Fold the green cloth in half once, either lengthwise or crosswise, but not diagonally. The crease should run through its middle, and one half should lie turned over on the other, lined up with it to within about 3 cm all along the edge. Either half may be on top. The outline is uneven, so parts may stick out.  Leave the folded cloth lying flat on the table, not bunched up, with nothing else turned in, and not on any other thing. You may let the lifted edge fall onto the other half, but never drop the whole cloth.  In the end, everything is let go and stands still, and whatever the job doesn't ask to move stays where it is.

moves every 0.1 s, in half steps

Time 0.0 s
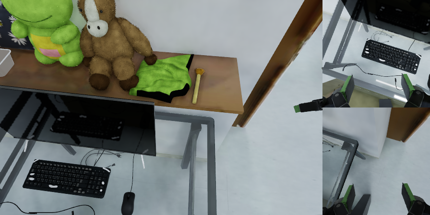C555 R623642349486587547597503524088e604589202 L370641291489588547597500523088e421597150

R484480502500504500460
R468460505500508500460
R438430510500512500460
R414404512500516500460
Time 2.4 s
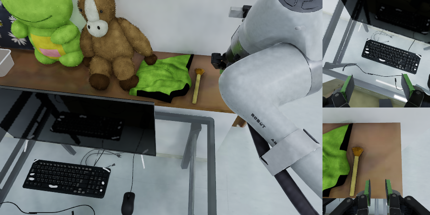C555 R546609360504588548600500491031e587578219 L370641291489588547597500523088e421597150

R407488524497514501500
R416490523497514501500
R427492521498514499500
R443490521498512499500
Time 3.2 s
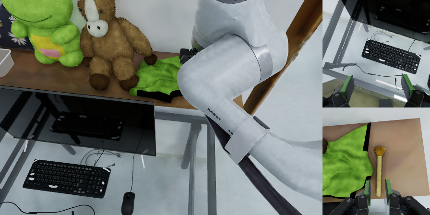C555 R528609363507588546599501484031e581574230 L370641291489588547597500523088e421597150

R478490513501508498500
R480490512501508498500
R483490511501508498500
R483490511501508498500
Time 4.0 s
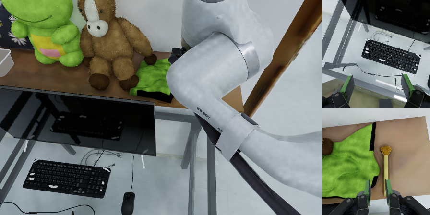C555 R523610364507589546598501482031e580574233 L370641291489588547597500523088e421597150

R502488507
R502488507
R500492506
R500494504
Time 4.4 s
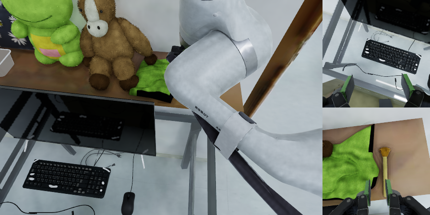C555 R523608365510588546598500480031e580574234 L370641291489588547597500523088e421597150

hold
hold
hold
hold
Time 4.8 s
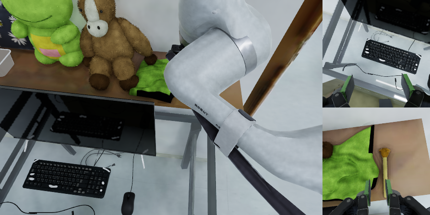C555 R523608365510588546598500480031e580573235 L370641291489588547597500523088e421597150

hold
R499528513
R500554528
R498560532
R498570538
R497566535
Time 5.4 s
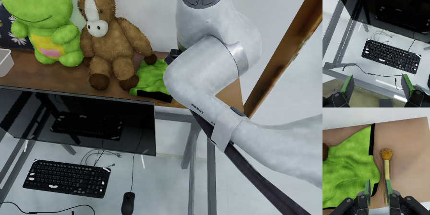C555 R523616369511589545598499479031e579573238 L370641291489588547597500523088e421597150

R498560532
R499552525
R500544517
R501538509
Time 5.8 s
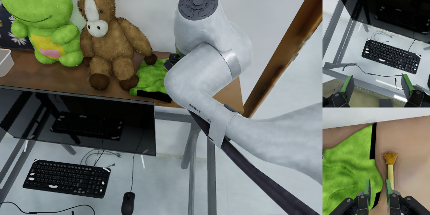C555 R522623373510589545598499479031e579572242 L370641291489588547597500523088e421597150

R501532503
R502528501
R504524501
R504524501
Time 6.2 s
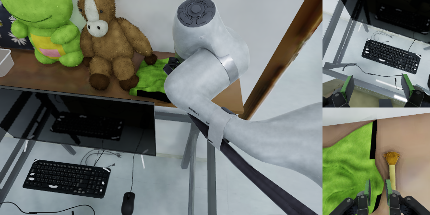C555 R522626373510589545598499479031e579572242 L370641291489588547597500523088e421597150

R504524501
R504524501
R504518500
R504514500
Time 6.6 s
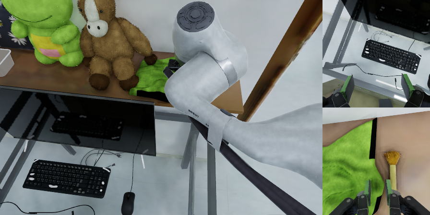C555 R522628373510589545598499479031e579572242 L370641291489588547597500523088e421597150

R504510500
R504508500
R504508500
R504508500
R504506500
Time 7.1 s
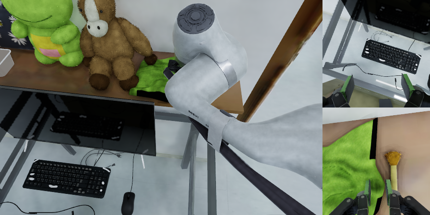C555 R522629373510589545598500480031e579572242 L370641291489588547597500523088e421597150

R505504498
R506502496
R507502494
R507502494
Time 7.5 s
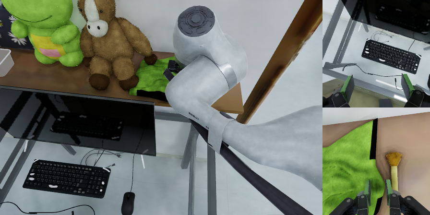C555 R522629374509588547598500480031e579572241 L370641291489588547597500523088e421597150

R507502494
R507502494
R506502496
R504502495
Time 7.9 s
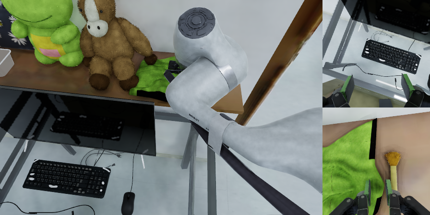C555 R522629373510588547598500480031e579573240 L370641291489588547597500523088e421597150

R503500497
R503500497
hold
hold
R501500498497500501469
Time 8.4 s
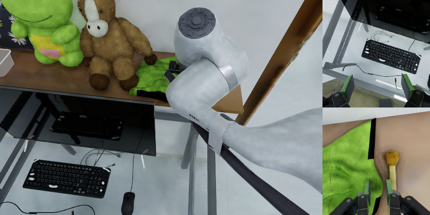C555 R523630373510588547598500479031e579573240 L370641291489588547597500523088e421597150

R499500497497500501469
R498500499497500501470
R496498499499500502484
R493496502499498502491
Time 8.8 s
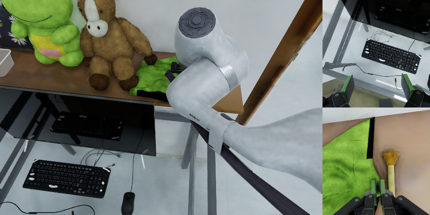C555 R523630373511588546598499479010e579573240 L370641291489588547597500523088e421597150

R493496502499498502491
R493496502499498502491
R493496502
R493496502
R493496502
R493496502
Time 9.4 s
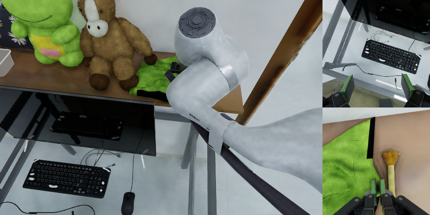C555 R523630373511588546598499479009e579573240 L370641291489588547597500523088e421597150

R495482502
R496466505
R497444501
R499426497
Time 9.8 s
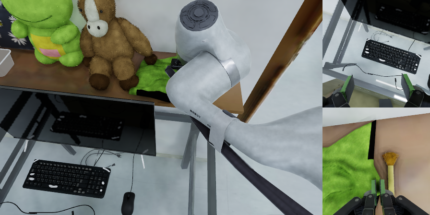C555 R523625373510588546598500479009e579573240 L370641291489588547597500523088e421597150

R499418485
R499418474
R510420468
R521422467
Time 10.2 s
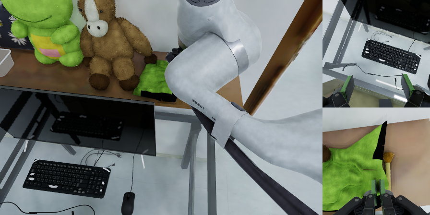C555 R523614370509589545598500480009e580573239 L370641291489588547597500523088e421597150

R531432476
R536442486
R526464493
R516482498
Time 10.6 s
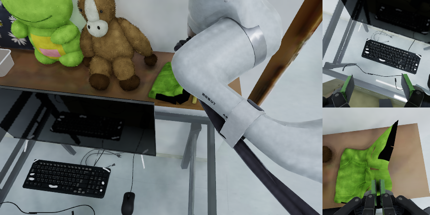C555 R527605367509589546598500480009e580573236 L370641291489588547597500523088e421597150

R506494500
hold
hold
hold
R484494502500500496491
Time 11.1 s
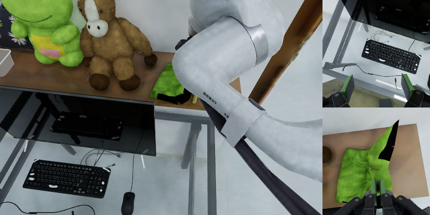C555 R528605367510589545598500480009e580573236 L370641291489588547597500523088e421597150

R467488507499500491491
R438486515498500482491
R418486528497502475491
R429492539497504480491
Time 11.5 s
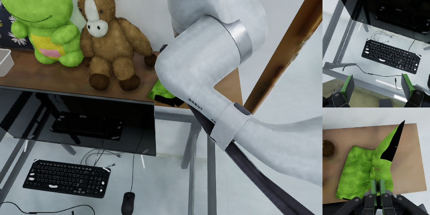C555 R520603364517588545598490482009e579573241 L370641291489588547597500523088e421597150

R422502551495504479491
R426510557496506477491
R437510553496506481491
R431518550496504488491
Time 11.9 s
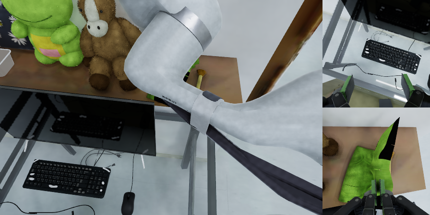C555 R512605367530586542595476482009e576573259 L370641291489588547597499523088e421597150

R439522547497504490491
R444524540497504490491
R446524533499504491491
R457516528
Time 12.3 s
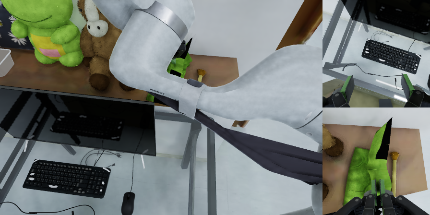C555 R506608370536584540593468483009e574576273 L370641291489588547597499523088e421597150

R464514527501504498491
R471510525503504499491
R475508525505504498491
R473510524505504498491
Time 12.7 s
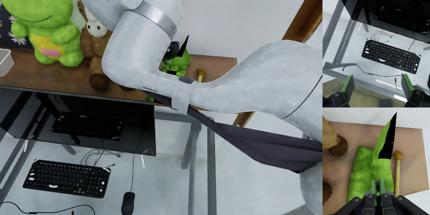C555 R503610370538584539592465484009e572578279 L370641291489588547597499523088e421597150

R473512524505506498491
R473514524505506498491
R477512525505506498491
R482508525504506500491
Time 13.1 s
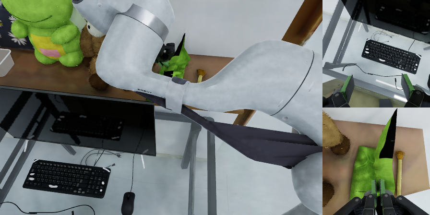C555 R501612370541583538591463484009e570580282 L370641291489588547597499523088e421597150

R486504525506506502491
R491502524506504502491
R493500523507504503491
R494500521508504501491
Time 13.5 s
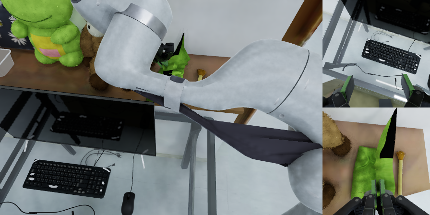C555 R500612371541583538591463483009e569581283 L370641291489588547597499523088e421597150

R493502519506504502491
R490504513
R491504507
R494500504
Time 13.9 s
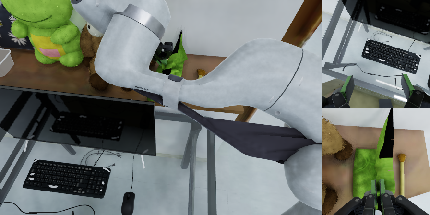C555 R499613374541583539591464481009e568582285 L370641291489588547597499523088e421597150

hold
R499496497
R501498496
R501498496
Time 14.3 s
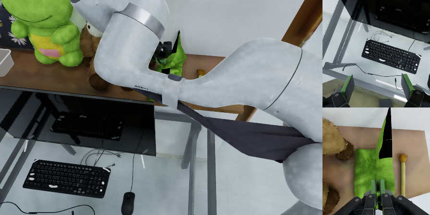C555 R499612374540583539592465481009e568582285 L370641291489588547597499523088e421597150

R503500497
R503500497
R505500498
R505500498
R505500498
R505500498
R503498497500500500517
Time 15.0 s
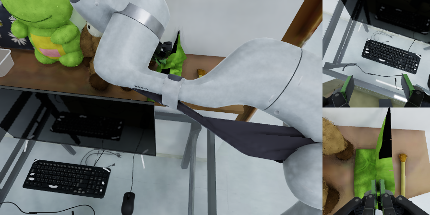C555 R499612374540583539592464481009e568582285 L370641291489588547597499523088e421597150

R503496499502500501517
R503486499502500507517
R500478500504500512509
R498466499505500519500
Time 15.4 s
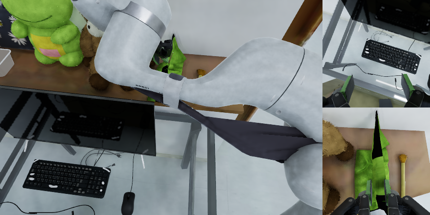C555 R499611374539583540592466481026e568581285 L370641291489588547597499523088e421597150

R497460497506500524500
R499470491503500520500
R502482490501500513500
R502496490500500506500
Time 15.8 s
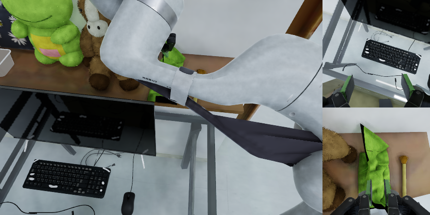C555 R499606375532585542595474480026e571580282 L370641291489588547597499523088e421597150

R499506491
R497510492
R497508492
R500504494
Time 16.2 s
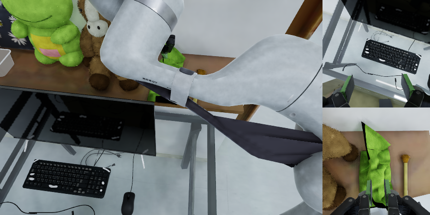C555 R498607374531586541595475481026e571579282 L370641291489588547597499523088e421597150

R504498495
R505496498
R504496500
hold
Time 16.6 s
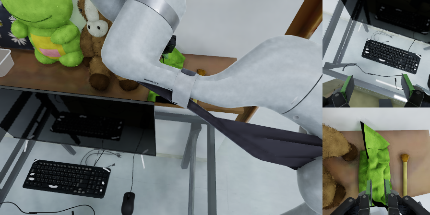C555 R498606373531586541595476480026e572579281 L370641291489588547597499523088e421597150

hold
hold
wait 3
R514512501502500507500
R530520505502500516500
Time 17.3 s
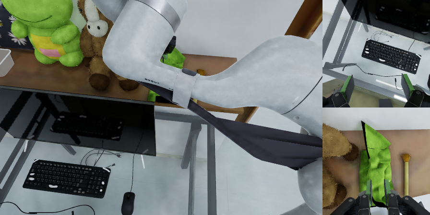C555 R498608374527587541596479481026e572578279 L370641291489588547597499523088e421597150

R536516506504500512500
R546522503507502505500
R536528497506500500500
R522534493504498500500
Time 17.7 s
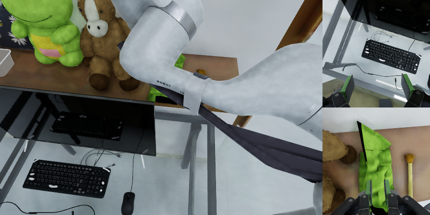C555 R502612375522588542597486478026e576575272 L370641291489588547597499523088e421597150

R517528494
R513522494
R508516497
R503514497
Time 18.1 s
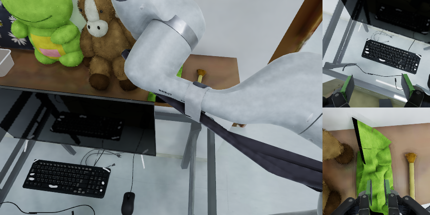C555 R503616375522588542597486478026e577574268 L370641291489588547597499523088e421597150

R501514496
R501514496
R501512496
R501506496
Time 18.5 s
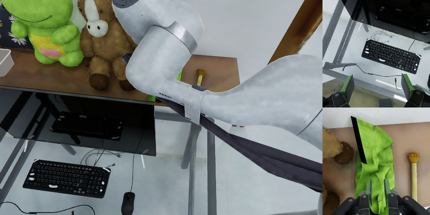C555 R503619375522588542597486479026e577574268 L370641291489588547597499523088e421597150

R502500494
R502496494
R502494494
R502494494
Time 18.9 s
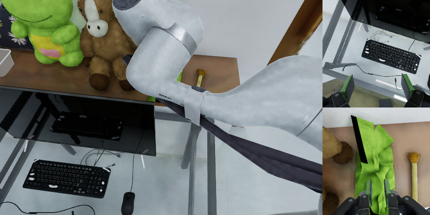C555 R503620375522588542597486479026e577574267 L370641291489588547597499523088e421597150

R501494496
R501494496
R501496496
R499498497
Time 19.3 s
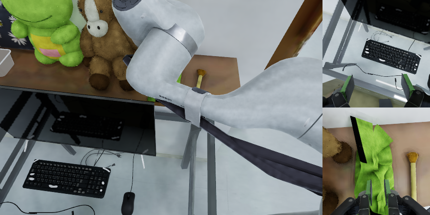C555 R503619375523587543597486478026e577573266 L370641291489588547597499523088e421597150

hold
hold
hold
hold
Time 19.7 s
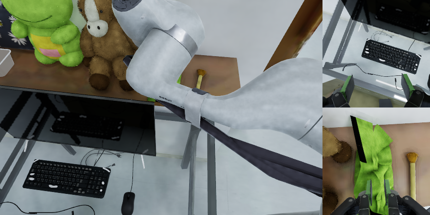C555 R503619374523587543597485479026e577573266 L370641291489588547597499523088e421597150

R497476497501498503540
R497450492500500504540
R511416478501500509540
R527390463501500513540
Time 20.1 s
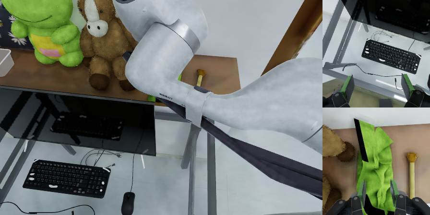C555 R503613373519588544597489480056e577573263 L370641291489588547597499523088e421597150

R550398453501502513538
R564416452505502510526
R567442455504504506514
R560466461505504504500
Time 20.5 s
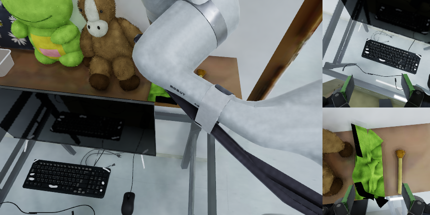C555 R509600367513589544598496481088e577572251 L370641291489588547597499523088e421597150

R544484474
R535492481503502503500
R529496486
R527496487500500504500
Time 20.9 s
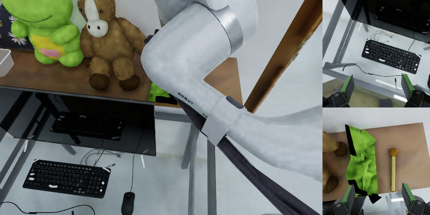C555 R514598364512588546598497479088e577573243 L370641291489588547597499523088e421597150

R524496488
R520494486
R519494484500500504500
R517494483
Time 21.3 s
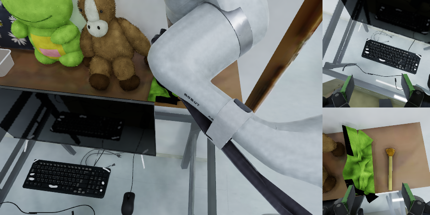C555 R517597363511588546598499479088e578573240 L370641291489588547597499523088e421597150

R514496486
R509498488
R504500491
R500502494
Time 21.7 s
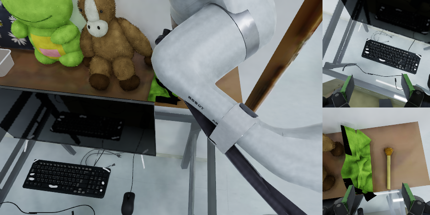C555 R519597361511588546598499479088e578573237 L370641291489588547597499523088e421597150

R501502496
hold
hold
hold
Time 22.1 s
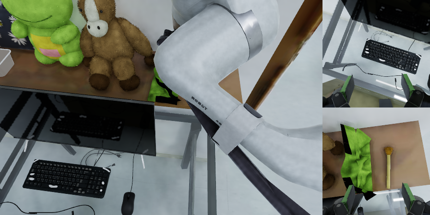C555 R519597361510588546598500479088e579573237 L370641291489588547597499523088e421597150

hold
hold
hold
hold
